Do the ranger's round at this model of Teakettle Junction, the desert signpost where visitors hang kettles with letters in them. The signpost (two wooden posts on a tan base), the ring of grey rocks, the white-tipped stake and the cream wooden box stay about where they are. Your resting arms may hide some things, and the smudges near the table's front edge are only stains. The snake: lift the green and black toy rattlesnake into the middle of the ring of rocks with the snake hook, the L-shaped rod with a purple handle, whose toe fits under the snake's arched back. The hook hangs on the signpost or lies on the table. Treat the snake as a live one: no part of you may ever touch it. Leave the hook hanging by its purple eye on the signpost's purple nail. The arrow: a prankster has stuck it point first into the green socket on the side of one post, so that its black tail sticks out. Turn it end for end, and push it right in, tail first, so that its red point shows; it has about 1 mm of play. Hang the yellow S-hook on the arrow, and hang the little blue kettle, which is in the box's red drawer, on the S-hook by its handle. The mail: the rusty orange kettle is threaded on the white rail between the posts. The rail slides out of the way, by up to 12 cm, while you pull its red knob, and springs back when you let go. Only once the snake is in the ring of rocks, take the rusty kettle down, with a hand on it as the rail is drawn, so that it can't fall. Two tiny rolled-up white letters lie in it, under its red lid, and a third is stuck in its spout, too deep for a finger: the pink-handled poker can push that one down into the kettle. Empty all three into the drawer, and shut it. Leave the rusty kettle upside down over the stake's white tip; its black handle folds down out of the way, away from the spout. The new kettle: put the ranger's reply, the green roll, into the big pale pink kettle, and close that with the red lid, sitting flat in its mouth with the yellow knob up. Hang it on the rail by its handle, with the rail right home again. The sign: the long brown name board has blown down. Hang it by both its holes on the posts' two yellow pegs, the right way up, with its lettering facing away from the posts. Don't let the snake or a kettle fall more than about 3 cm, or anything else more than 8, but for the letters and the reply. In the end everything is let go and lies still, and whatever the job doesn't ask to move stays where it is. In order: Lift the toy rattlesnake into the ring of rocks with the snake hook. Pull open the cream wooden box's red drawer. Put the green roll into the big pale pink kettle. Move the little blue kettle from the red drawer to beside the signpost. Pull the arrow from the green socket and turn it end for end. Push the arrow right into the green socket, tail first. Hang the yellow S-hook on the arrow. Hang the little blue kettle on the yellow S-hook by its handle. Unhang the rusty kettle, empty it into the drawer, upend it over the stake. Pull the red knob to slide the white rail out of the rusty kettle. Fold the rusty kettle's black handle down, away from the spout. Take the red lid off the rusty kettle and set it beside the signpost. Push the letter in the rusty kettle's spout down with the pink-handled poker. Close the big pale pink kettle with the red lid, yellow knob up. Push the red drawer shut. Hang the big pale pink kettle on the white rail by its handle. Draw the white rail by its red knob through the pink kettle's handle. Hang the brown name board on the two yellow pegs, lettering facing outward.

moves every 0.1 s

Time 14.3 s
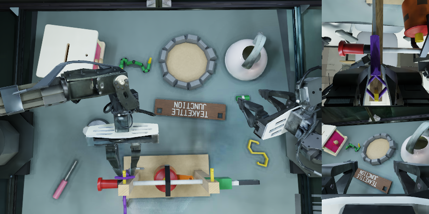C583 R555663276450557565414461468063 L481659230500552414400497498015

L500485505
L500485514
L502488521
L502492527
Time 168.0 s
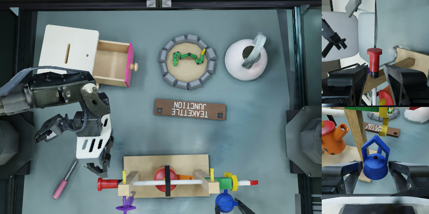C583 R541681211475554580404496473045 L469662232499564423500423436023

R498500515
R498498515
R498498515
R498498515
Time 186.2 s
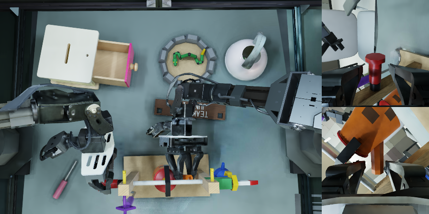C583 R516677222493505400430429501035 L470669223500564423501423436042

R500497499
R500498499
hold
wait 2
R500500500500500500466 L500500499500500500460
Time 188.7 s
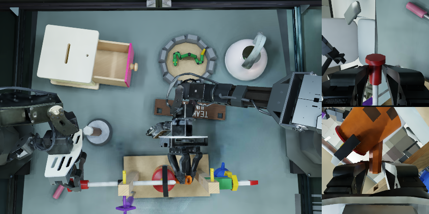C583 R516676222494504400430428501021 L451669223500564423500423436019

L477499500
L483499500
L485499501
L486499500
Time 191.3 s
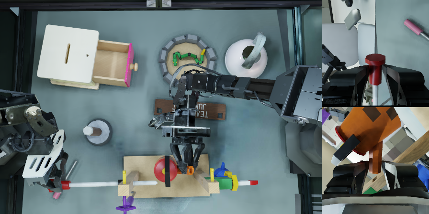C583 R518675230491505400430429503021 L442669223500564423500423436019

R500490542502508504490 L520499501
R495487539502512503490 L526499501
R489483537501516503490 L530499501
R489487528501514502490 L524500501
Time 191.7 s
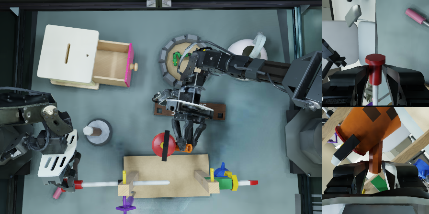C583 R516671242479506402433427510021 L449669223499564423500423436019

R488486527500516501490 L526500501
R486485527500518501490 L529500501
R489487522500514501490 L524500501
R490489522500513501490 L522500501
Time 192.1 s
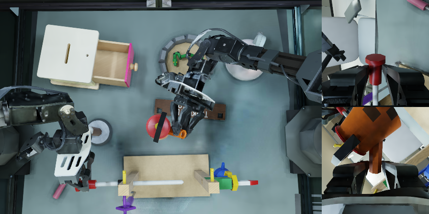C583 R512667252460506409437426523021 L457669223499563423500423437019

R490490520500512501490 L521500500
R490490518500512501490 L521500501
R492491517499510501490 L518500501
R495493513499508500490 L515499500
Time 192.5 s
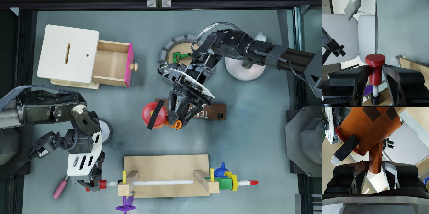C583 R509664257449505414441426531021 L463669223499563423500423437019

R496494511500506500490 L513500501
R497496509500505500490 L512500501
R497497508500505501490 L512500501
R497496507500505501490 L511500500
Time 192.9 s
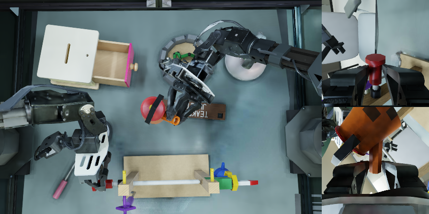C583 R508663260445505417442426534021 L467669223500563423500423437019

R497496508500505501490 L511500500
R498497507500504501490 L509500500
R499497505 L506500501
R499499503 L503500500
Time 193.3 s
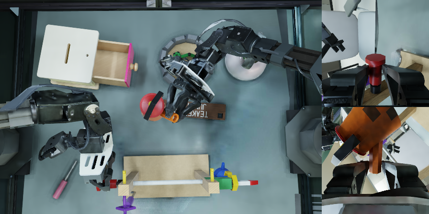C583 R507662261442505419444426536021 L469669223500563423500423437019

R500499502 L502500500
R500499502 L502500501
hold
R500499502
R500499502 L502500501
R500499502
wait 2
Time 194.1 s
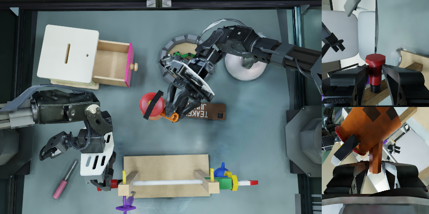C583 R507662261441505419444426536021 L469669223500563423500423437019

hold
hold
L500500500501499500524
L500499500501499500524
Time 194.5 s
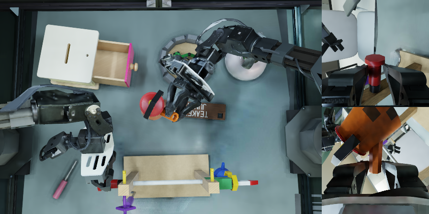C583 R507662262441505419444425536021 L469669223500564423502423436031

L500499500500500500519
L500498499
L500498499
L501498499
L501498499
L501497499
L501497499
L501490507
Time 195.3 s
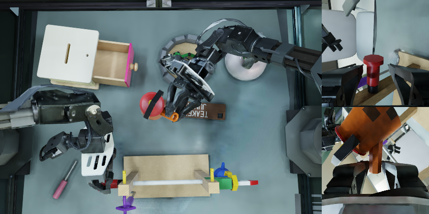C583 R507662262441505419444425536021 L469670223499565424502424435041

L500482516
L501477524501501496500
L501474528503502494500
L502473529508504490500
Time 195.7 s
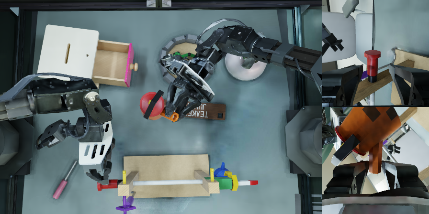C583 R507662262441505419444425536021 L469664230498567425500425433041

L502473529512506488500
L506473530515507487500
L510473531515508487500
L513473530515509487500
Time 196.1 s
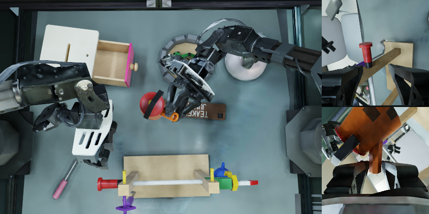C583 R507662262441505419444425536021 L472657240501578438487438422041

L515472529516509487500
L518472528516509487500
L520473527516509488500
L521473526516509489500
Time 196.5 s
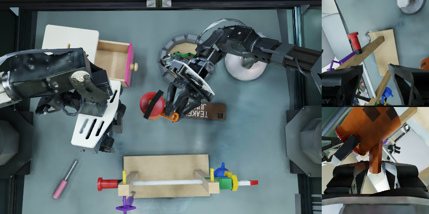C583 R507662262441505419444425536021 L477650249506587451475454415041

L522474526516509490500
L526476525517510490500
L529478525517511491500
L519484516511508493500
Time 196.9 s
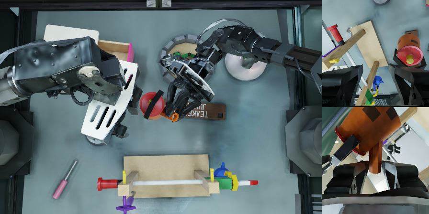C583 R507662262441505419444425536021 L487642259511595470462476411041

L521490516511508494500
L525493521512508494500
L524494519511508495500
L521501514510509497500
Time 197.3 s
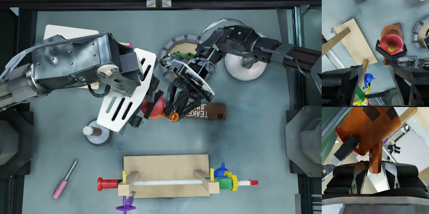C583 R507662262441505419444425536021 L495641265513597481456488411041

L518506511510509498500
L517507508510509498500
L512503506507508498500
L508503503504505497500
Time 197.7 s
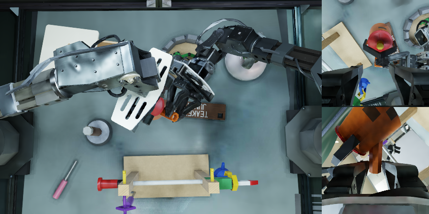C583 R507662262441505419444425536021 L500645268512599488450496413041

L504504501502503497500
L502505500502503498500
L500505499501503499500
L499504498501504499500
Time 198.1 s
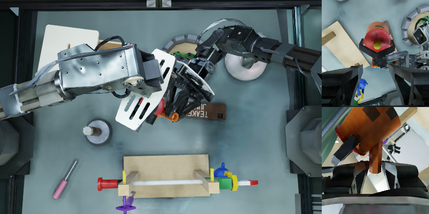C583 R507662262441505419444425536021 L501647268513599490450497413041

L499504499501503498500
L499505498501503498500
L499501499501503498500
L498496499501503498500
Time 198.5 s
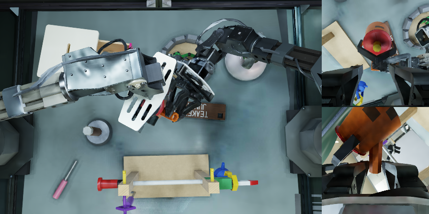C583 R507662262441505419444425536021 L502651268512599490450497413041

L497494499501503498500
L497494499501503498500
L497493499501503498500
L497493499501503498500
L497492499501504498500
L497492499501504498500
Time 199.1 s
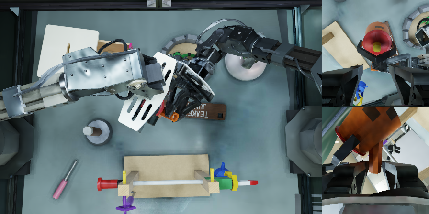C583 R507662262441505419444425536021 L502651268512599490450497413041

L497492499501503498500
L498492499501503498500
L498492499501503498500
L498493499501503498500
L498493499501503498500
L499492498500503498500
L498492500501503498500
L499493499501503498500
L499493500501503497500
L499493500501503497500
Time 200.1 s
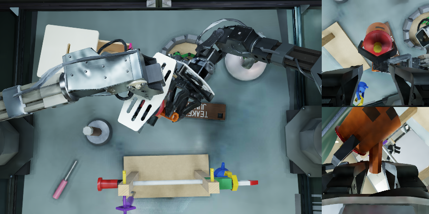C583 R507662262441505419444425536021 L501651268512599490450497414041

L501498498501504496500
L502505497502505494500
L494502502501505493500
L485495508500504493500
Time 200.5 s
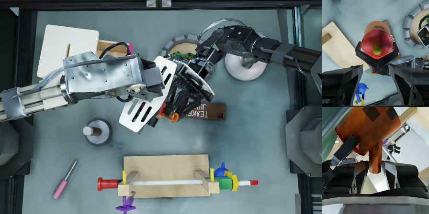C583 R507662262441505419444425536021 L501655267515598489447499415041

L478491513499503493500
L476491517498501492500
L477497516498501492500
L479501514498501492500
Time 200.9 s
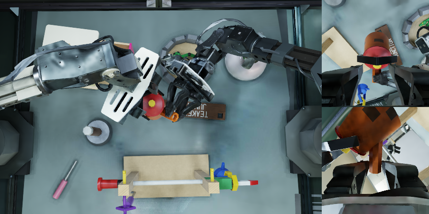C583 R507662262441505419444425536021 L495656272521597486447499415041

L482505511498502493500
L486506509498502493500
L488505508499501494500
L492502505500501495500
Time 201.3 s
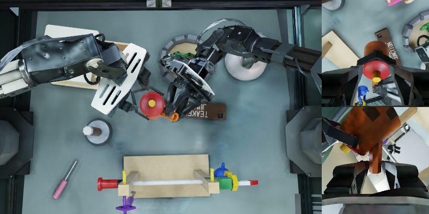C583 R507662262441505419444425536021 L491660275525595484447499415041

L495500503500502496500
L496501502500502496500
L495503502499502496500
L496502503500502496500
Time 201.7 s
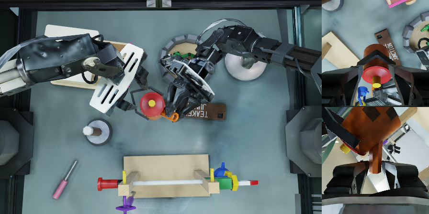C583 R507662262441505419444425536021 L490662275527595482447499415041

L496503503500502496500
L496501503500501496500
L496499503501501496500
L497496502501502497500
